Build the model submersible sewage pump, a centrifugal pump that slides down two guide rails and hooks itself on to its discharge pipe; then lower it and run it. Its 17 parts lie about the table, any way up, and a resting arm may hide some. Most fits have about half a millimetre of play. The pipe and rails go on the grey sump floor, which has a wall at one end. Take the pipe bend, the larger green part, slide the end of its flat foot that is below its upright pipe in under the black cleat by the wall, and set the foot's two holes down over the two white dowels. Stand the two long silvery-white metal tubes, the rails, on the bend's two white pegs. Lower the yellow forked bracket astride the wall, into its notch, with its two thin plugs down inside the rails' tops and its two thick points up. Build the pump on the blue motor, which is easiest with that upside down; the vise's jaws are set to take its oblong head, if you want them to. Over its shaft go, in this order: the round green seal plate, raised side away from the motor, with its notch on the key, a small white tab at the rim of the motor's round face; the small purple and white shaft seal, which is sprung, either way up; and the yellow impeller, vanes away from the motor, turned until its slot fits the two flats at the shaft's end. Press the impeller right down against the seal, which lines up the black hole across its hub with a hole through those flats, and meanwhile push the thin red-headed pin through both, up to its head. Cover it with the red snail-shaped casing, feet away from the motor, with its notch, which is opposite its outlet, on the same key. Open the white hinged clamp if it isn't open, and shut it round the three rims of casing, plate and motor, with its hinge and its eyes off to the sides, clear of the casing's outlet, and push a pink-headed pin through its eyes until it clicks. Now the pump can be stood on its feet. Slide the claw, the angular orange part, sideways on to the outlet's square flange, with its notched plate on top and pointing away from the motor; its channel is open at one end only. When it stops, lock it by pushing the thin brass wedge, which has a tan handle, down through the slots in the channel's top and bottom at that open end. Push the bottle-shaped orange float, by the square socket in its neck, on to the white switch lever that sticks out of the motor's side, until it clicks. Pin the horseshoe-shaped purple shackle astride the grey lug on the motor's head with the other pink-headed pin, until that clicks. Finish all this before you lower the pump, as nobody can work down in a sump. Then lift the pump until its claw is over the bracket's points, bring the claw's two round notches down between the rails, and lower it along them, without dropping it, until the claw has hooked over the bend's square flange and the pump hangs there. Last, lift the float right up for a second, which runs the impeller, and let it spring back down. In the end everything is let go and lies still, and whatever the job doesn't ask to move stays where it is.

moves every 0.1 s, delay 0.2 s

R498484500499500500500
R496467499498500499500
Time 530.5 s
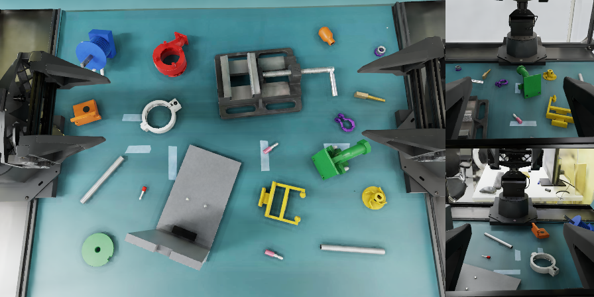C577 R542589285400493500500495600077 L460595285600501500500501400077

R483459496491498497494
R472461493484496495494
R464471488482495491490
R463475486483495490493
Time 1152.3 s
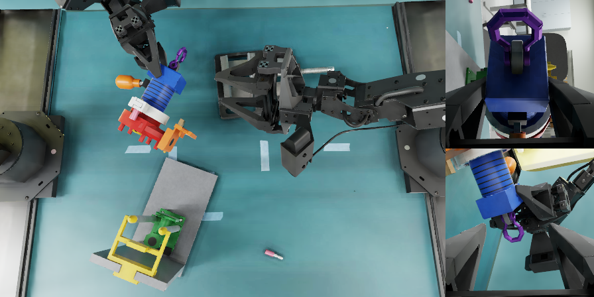C577 R497614299407528522480408535051 L470629311551506414493401489046

R506489469481492491500
R506488468482492490500
R507488466483492488500
R507488463482493487500
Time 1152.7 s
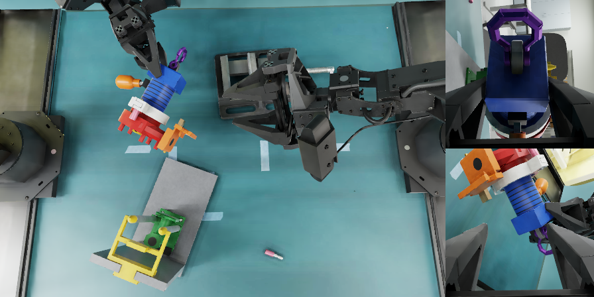C577 R500612291409540508469420552049 L470629311551506414493401489046

R507487463482494486500
R507487463484495484500
R508487462486496483494
R509489463488497482494
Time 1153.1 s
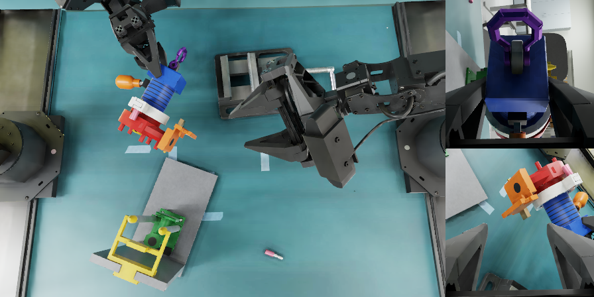C577 R504608280418556490453443567049 L470629311551506414493401489046

R511496465489499481500
R511502467489502481500
R512511469490504481500
R513515471490506481500
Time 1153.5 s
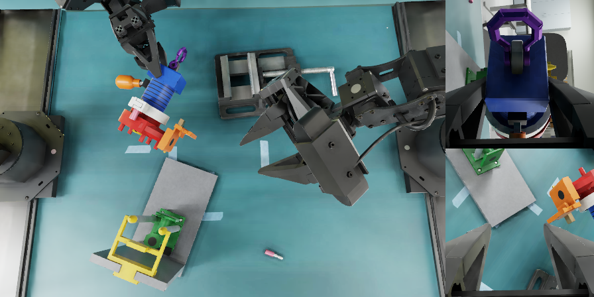C577 R508605269432570480444466576044 L470629311551506414493401489046

R514519474490508482500
R515522476491509483500
R515525477491509483500
R517528478491510483500
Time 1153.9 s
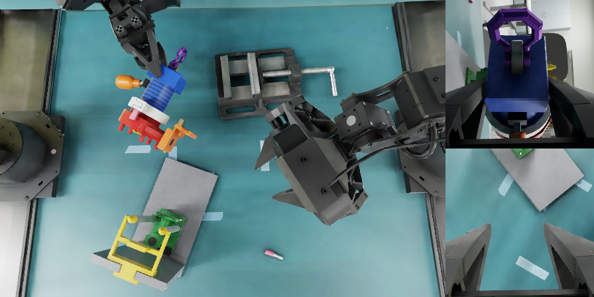C577 R514610261446581477448490585044 L470629311551506414493401489046

R518530478492511483495
R519532478493511482495
R520534478494511481495
R521534479495512481500
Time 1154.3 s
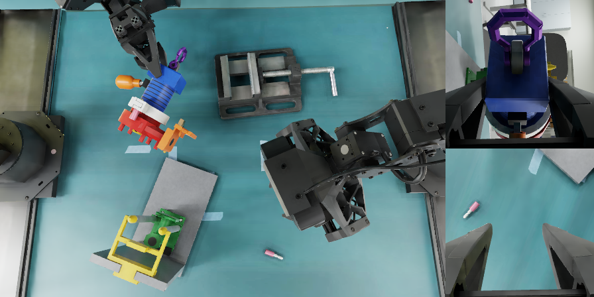C577 R519617255458587475463509593041 L470629311551506414493401489046

R521533479497512481500
R522534479498512481500
R522534479499512482500
R522533480500512482500
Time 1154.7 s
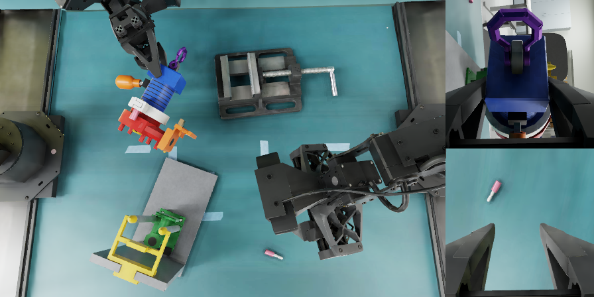C577 R525627249472593475484521597037 L470629311551506414493401489046

R522533481501512482500
R523533481502512482500
R523533481503512482500
R524533481504512482500
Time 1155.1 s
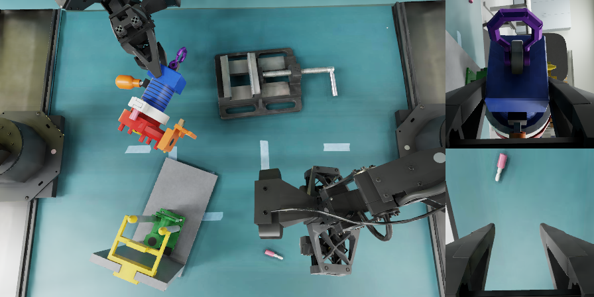C577 R531637243487597478508523597037 L470629311551506414493401489046

R523533480506512482500
R522531480507513483500
R518529480508512484500
R515527480508512485500
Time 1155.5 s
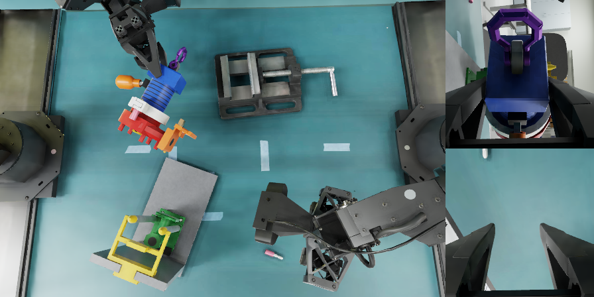C577 R539647238504599484532514594037 L470629311551506414493401489046

R496517484508509486500
R477508487507506486500
R466497494503500491500
R462490502499496496500
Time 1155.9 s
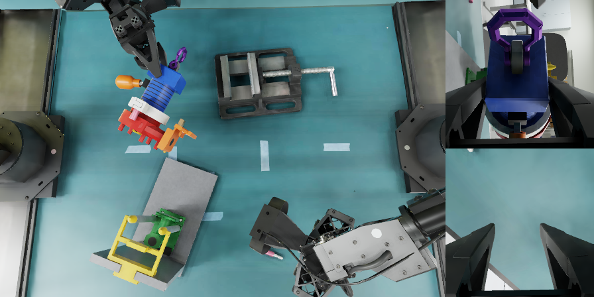C577 R542655233517598490547501588037 L470629311551506414493401489046

R461486506497494499500
R472489504497495499500
R475493503497494500500
R476496502497493500500
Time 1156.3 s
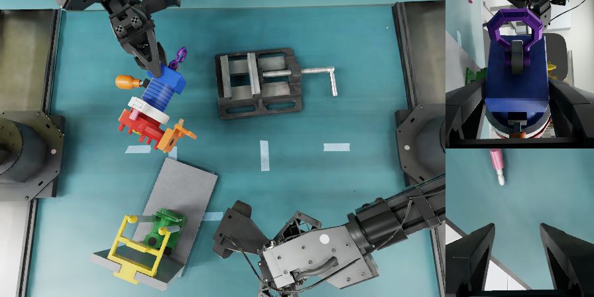C577 R529652232524597492546496589037 L470629311551506414493401489046

R477497502497494500500
R479497502497495500500
R485497501498496500500
R493502499498497500500
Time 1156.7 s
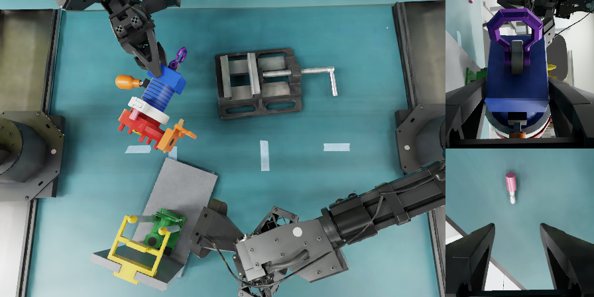C577 R521651233524597491541499591037 L470629311551506414493401489046

R498506498
R500508498
R502509498
R503511499
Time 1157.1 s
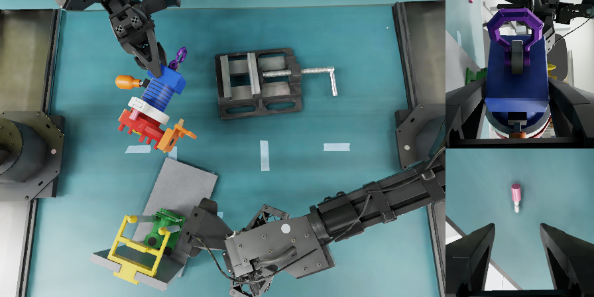C577 R517651234523597490539500592037 L470629311551506414493401489046

R503511499
R503509499
R504506500
R504504500
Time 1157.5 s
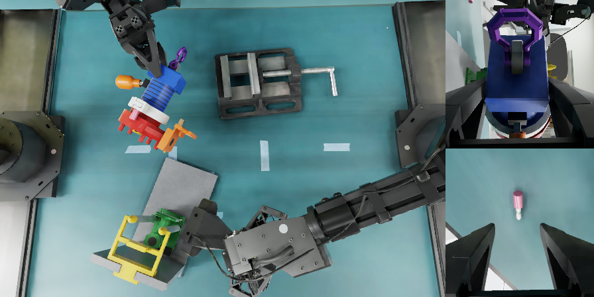C577 R517654233523597489539501592037 L470629311551506414493401489046

R503503499
R503502499
R503502499
R502502499
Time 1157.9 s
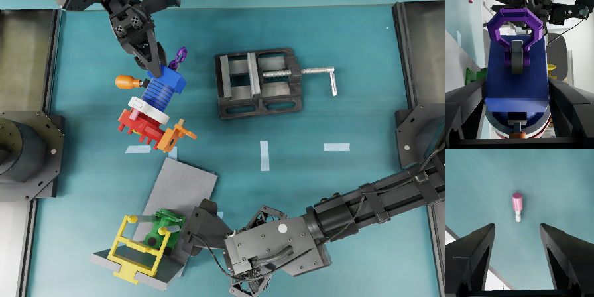C577 R517655233523597489539501592037 L470629311551506414493401489046

R502502500
R502501500
hold
hold
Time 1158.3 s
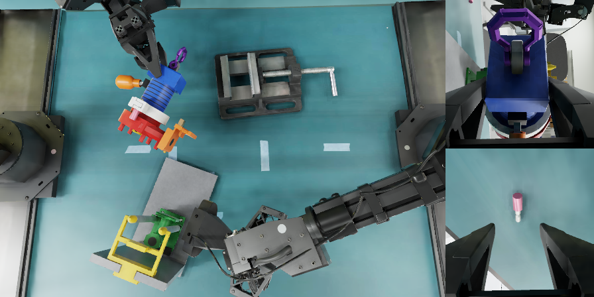C577 R517655233524597489538501592037 L470629311551506414493401489046

hold
R513495506
R525490512
R524484512
R518490509
R513500507
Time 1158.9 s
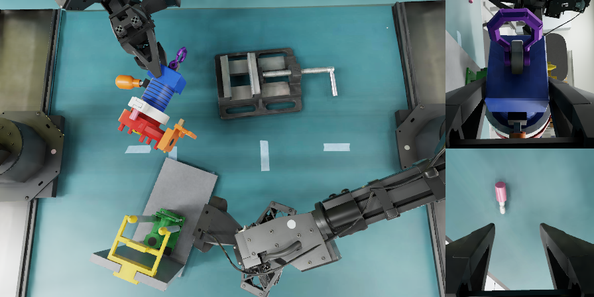C577 R523655236526596490537499593037 L470629311551506414493401489046

R498509499
R485512493
R479514489
R481511489
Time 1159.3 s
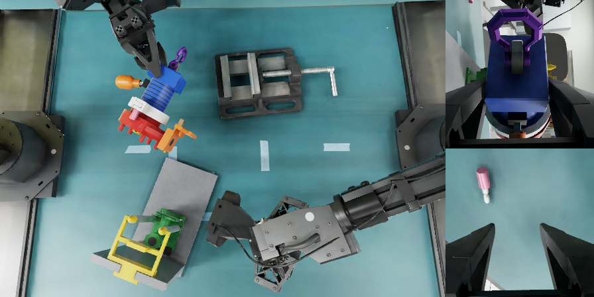C577 R527656237526596490537500593037 L470629311551506414493401489046

R484510491
R487509492
R489508493499500501500
R491506493
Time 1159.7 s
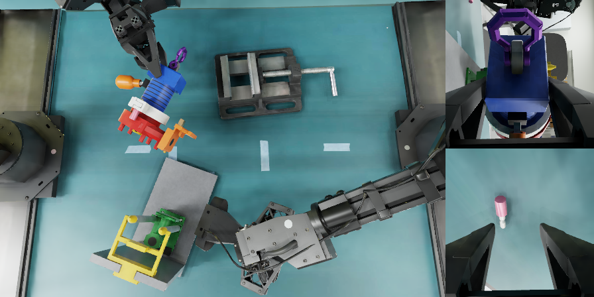C577 R522662235526596490538500593037 L470629311551506414493401489046

R493504494
R495504495
R496504495
R497505495
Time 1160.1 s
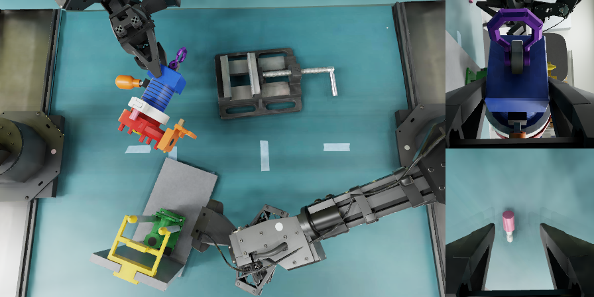C577 R520665234526596489538500592037 L470629311551506414493401489046

R498506496
R499503496
R500501497
R500500497
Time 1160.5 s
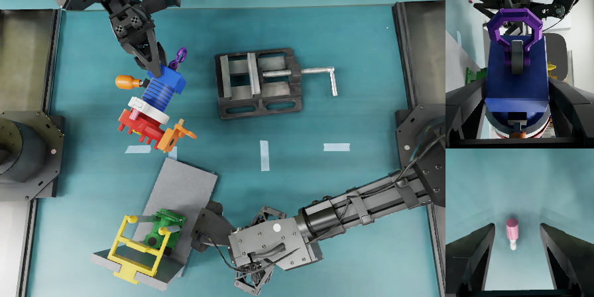C577 R519666234525596489538501592037 L470629311551506414493401489046

R501500497
R501500497
R501500498
hold
hold
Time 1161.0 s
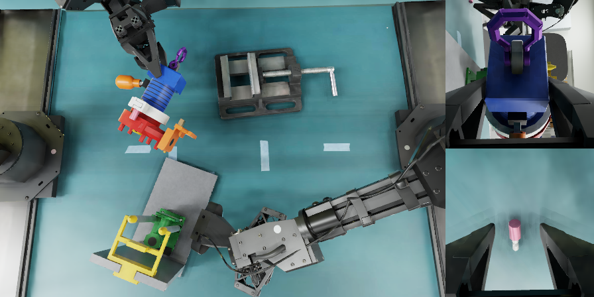C577 R519667233525596489538501593037 L470629311551506414493401489046

hold
R500501499
R500503499500500499500
R500503500
R500502500
hold
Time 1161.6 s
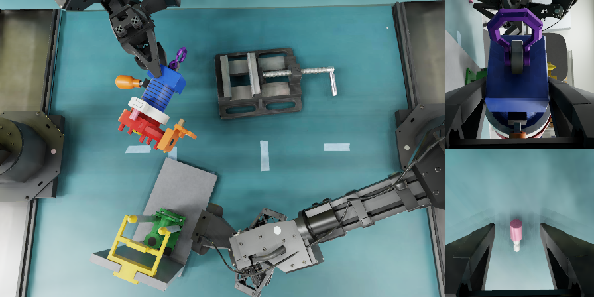C577 R520667233525596489538501593037 L470629311551506414493401489046

hold
R499499500500500500463
R499500500500500500463
R499500500500500500477
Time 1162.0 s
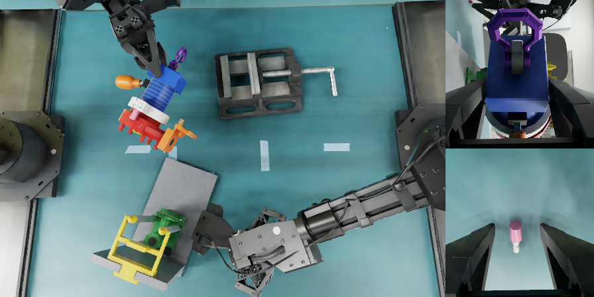C577 R520668233526596489538501593030 L470629311551506414493401489046

R499499500500500501491
R499500500500500501491
R499500500501500500491
hold
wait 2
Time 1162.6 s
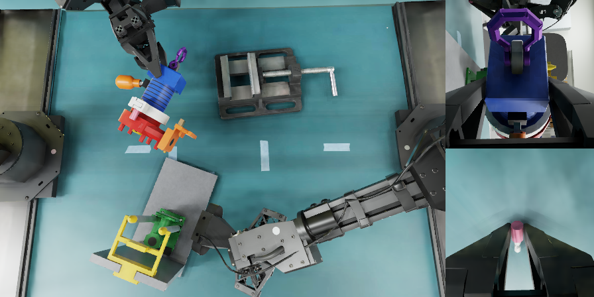C577 R520668233526596489538500593009 L470629311551506414493401489046

hold
R499483501499499502491
R499466502499498504491
R496447505498494511491
R494437508496490517491
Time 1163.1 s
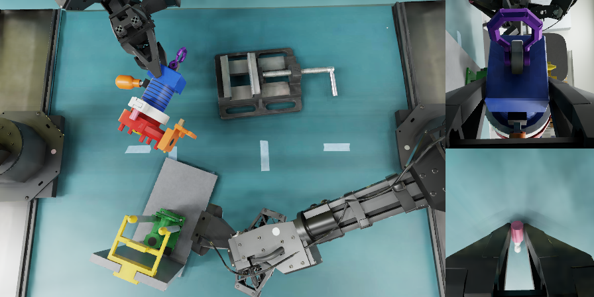C577 R520668233526596490537500593009 L470629311551506414493401489046

R494435510496488519491
R494437512496488519491
R494438514496488519491
R494439515496488519491
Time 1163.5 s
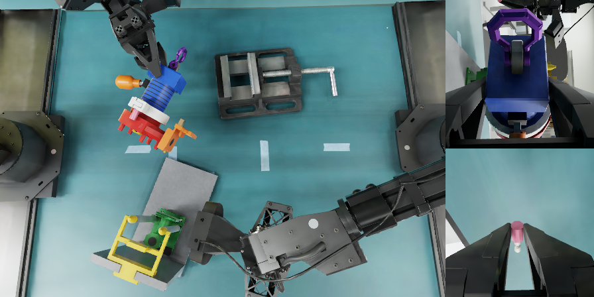C577 R518649234512599488527508596009 L470629311551506414493401489046

R492440519497489519491
R490441521497490520491
R486447529496490520491
R483450534496489519491
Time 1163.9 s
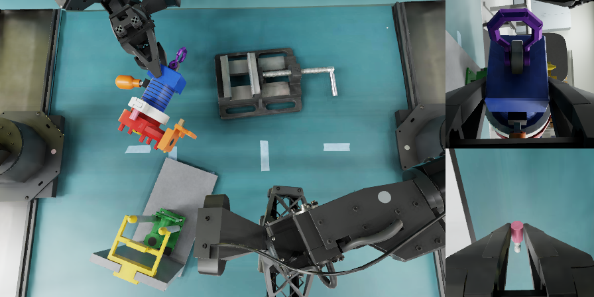C577 R515625238489598483505517598009 L470629311551506414493401489046

R481465539496491517491
R480475540497493515491
R481483536497494514491
R482490536497494513491
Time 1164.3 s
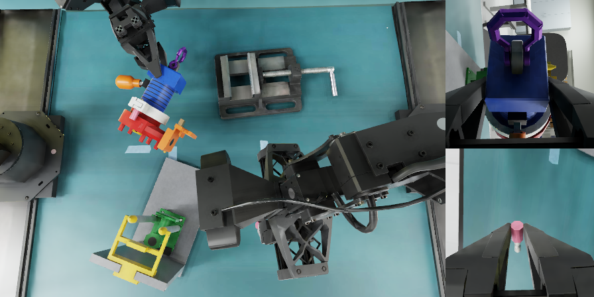C577 R511611247473594477488520597009 L470629311551506414493401489046

R481494537496493513491
R481497537496494512491
R480498538496495512491
R480498538496494513491
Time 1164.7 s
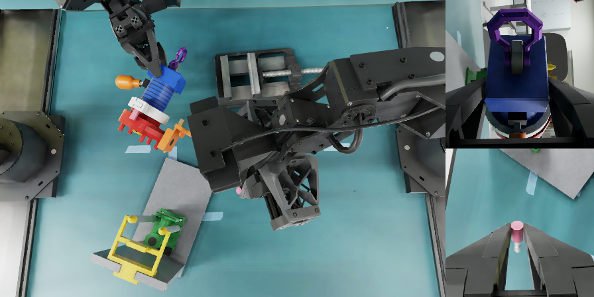C577 R503607261460587470473520594009 L470629311551506414493401489046

R481500537496494512491
R480503538496495511491
R480504538496495511491
R480503537496495511491
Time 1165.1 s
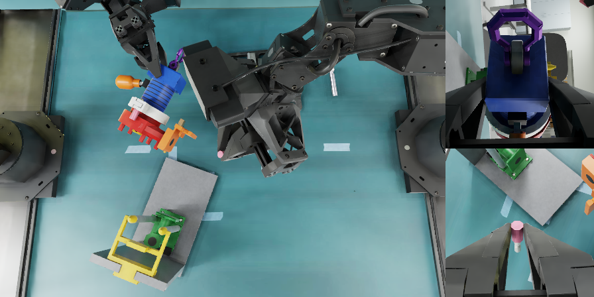C577 R497605273450579463460517590009 L470629311551506414493401489046

R479502538495494512491
R478499539495494513491
R479498538495494512492
R479497538495494512492
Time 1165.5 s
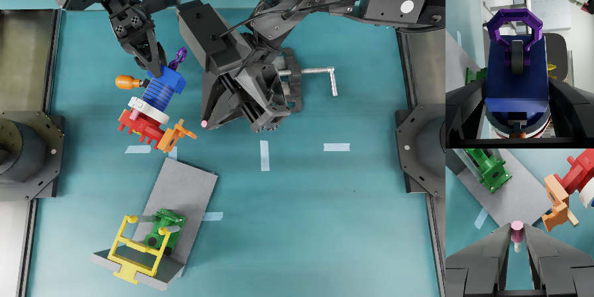C577 R491607283445572457450513586009 L470629311551506414493401489046

R478497538495494513492
R479497537495494513492
R480498538495494513492
R480498539495493513492
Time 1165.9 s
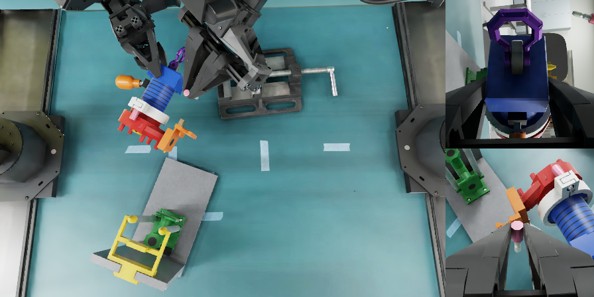C577 R484607296440562449440508580009 L470629311551506414493401489046

R481499538496493513492
R485503533496494511492
R488505526496496509492
R491507520497497508492
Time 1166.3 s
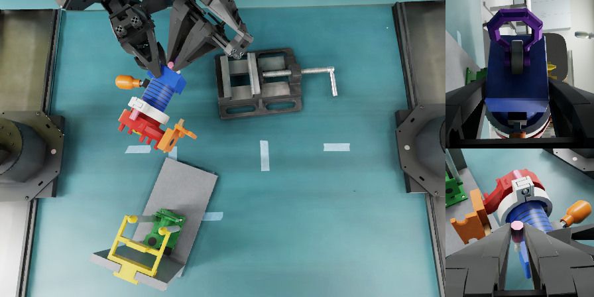C577 R477609309438550440431501572009 L470629311551506414493401489046

R493504517497498507492
R496504513498499505492
R498504509498500503492
R500504507
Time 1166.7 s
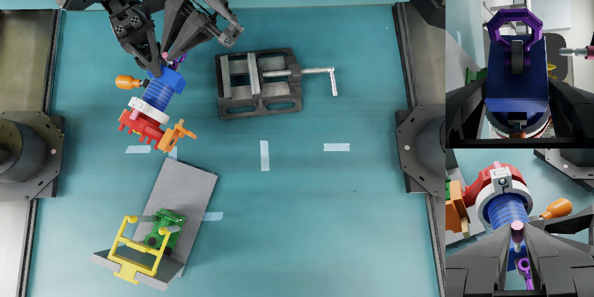C577 R474612315437544436428497569009 L470629311551506414493401489046

R500503506
R501504506
R501504507
R501504506
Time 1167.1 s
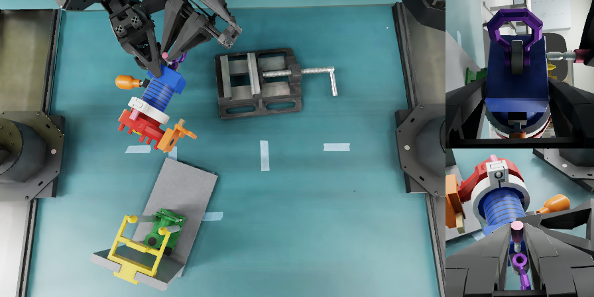C577 R474614316437543435427496568009 L470629311551506414493401489046

R502504506
R502502505
R502501505
R501500504
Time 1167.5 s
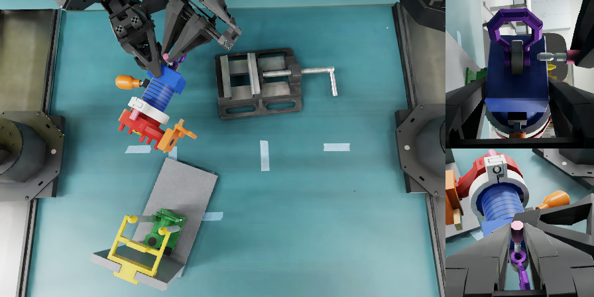C577 R474616316437543435427496568009 L470629311551506414493401489046

R501499505
R501500504
R501499504
R501499504
R501500503
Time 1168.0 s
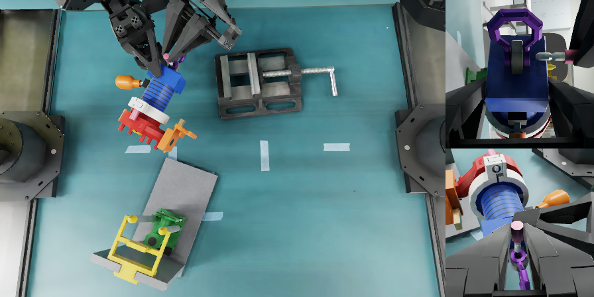C577 R474616317437543435427496568009 L470629311551506414493401489046

hold
hold
hold
hold
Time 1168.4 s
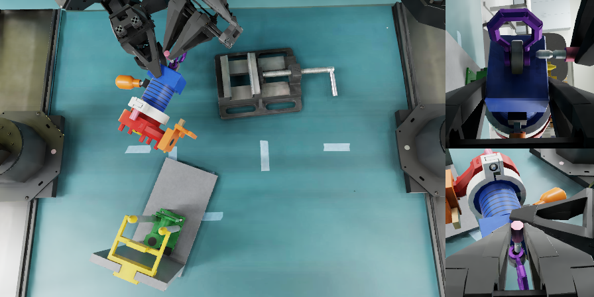C577 R474616318436542435428497569009 L470629311551506414493401489046

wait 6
R500501498
R499503497501500499491
R499503498
R500502498
R500501497
R500501498
R500500497
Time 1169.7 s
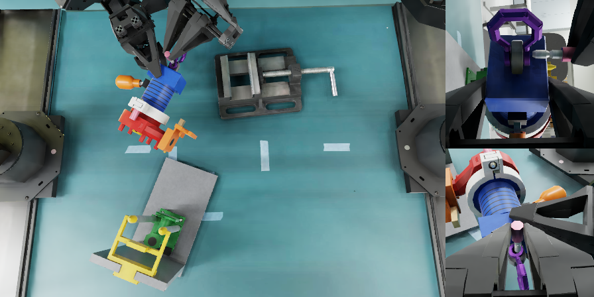C577 R474617318436542436428497569009 L470629311551506414493401489046

R500500497
R499499497
R500499498
R500498498
hold
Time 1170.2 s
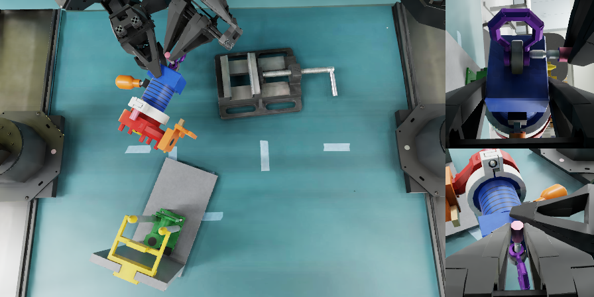C577 R474617318436542436428497569009 L470629311551506414493401489046

R500498500
R500498500
R500498500
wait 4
R500500500
R500501500
R500502501
R501503501
R501504501
R501504502
R500505502
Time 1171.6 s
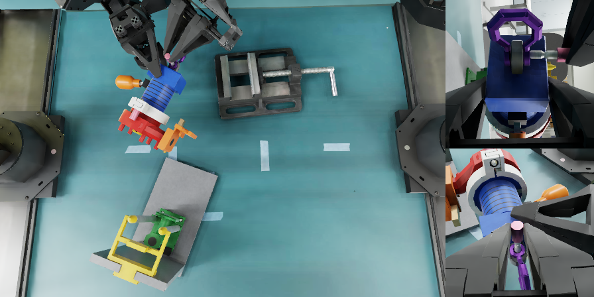C577 R474618317436543436428496569009 L470629311551506414493401489046

R501505502
R500505502
R500504502
R500503502
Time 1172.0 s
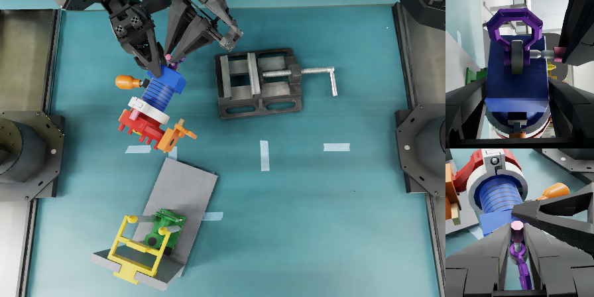C577 R474618317437543436428496569009 L470629311551506414493401489046

R500503502
R500503502
R500504502
R500504501
R500503502
R500504502
R500503501
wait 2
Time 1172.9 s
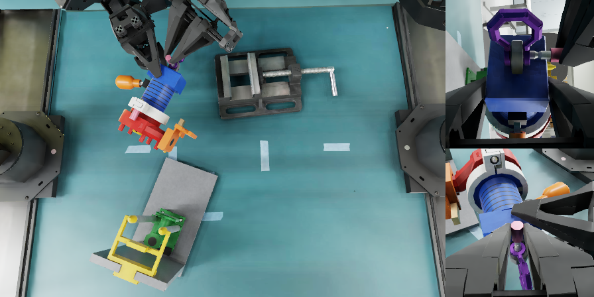C577 R474619317436542436428496569009 L470629311551506414493401489046

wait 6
R501503500
R501506501
R501506501
R500507501
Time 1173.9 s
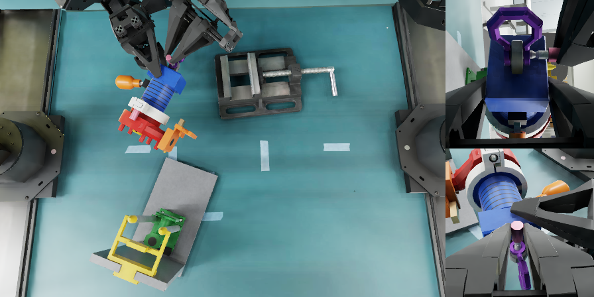C577 R474619318436543436428496569009 L470629311551506414493401489046

R501509501
R501508501
R501507500
R501508501
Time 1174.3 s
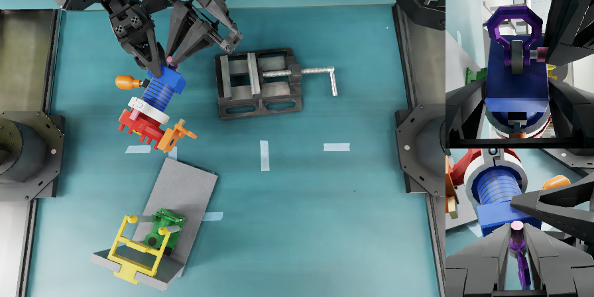C577 R474622318436543436428496569009 L470629311551506414493401489046

R501508501
R501506500
R501506501
R500506500
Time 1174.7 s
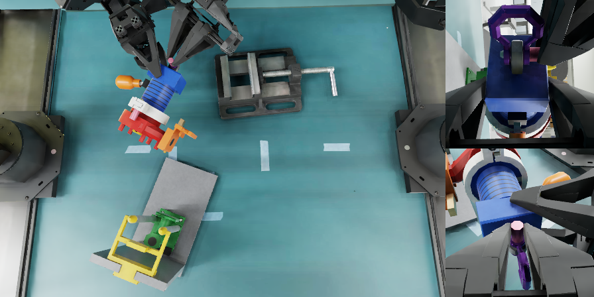C577 R475623318436542436428496569009 L470629311551506414493401489046

R500506500
R501505500
R501505500
R501505500
R501503500
R501503500
R501503500
R501503500
R501503500
R501503500
R501503500
R501503500
R501503500
R501503500
R501503500500500499514
R501503500500500499512
R501502500500500499509
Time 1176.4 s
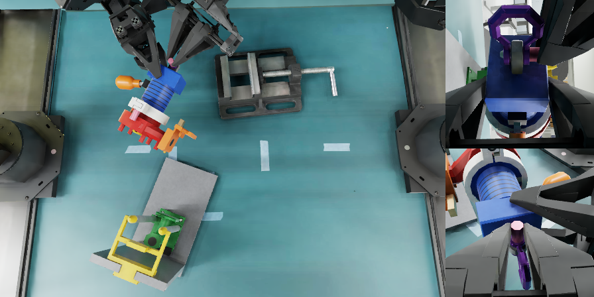C577 R474623318436542435428496569009 L470629311551507414493401488046

R499496500
R499497500
R499496500
R499497500
R499497500
R499497500
R499497500
R500497500
R500497500
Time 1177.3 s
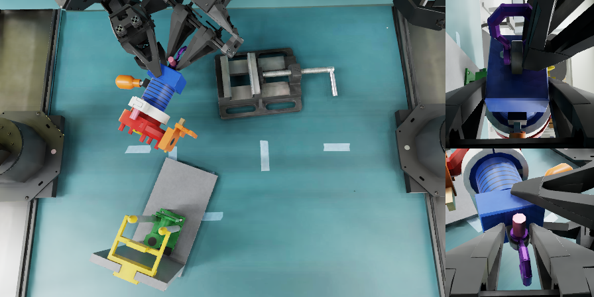C577 R475625318437543436428497569020 L470628311551506414493401489046

R500497500
R500497500
R500497500
R500497500
R499497500
R499497500
R499497500
R503490503
R507483506
R513473512
R517465517
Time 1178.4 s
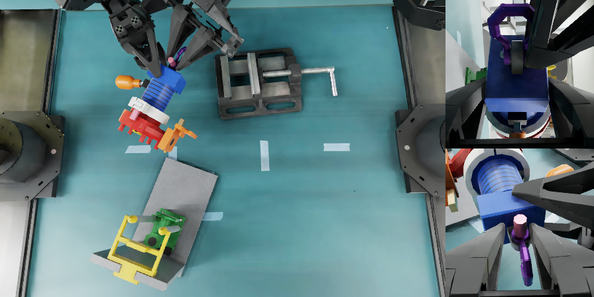C577 R475624318437543435428498569020 L470629311551506414493401489046

R517467510506497503500
R517473500510494504500
R514482486515490505507
R513489478518488506507
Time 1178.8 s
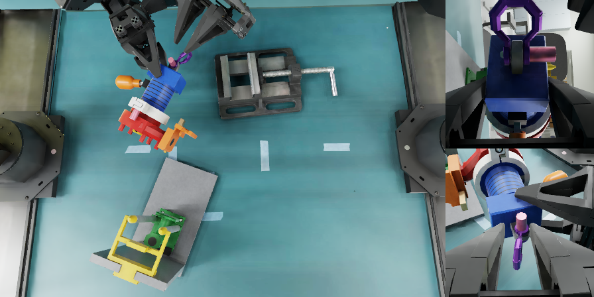C577 R480617322437543435427498569020 L470629311551506414493401489046

R511495472519487506509
R510499469519486506505
R510499470519486506507
R511500472519486505505
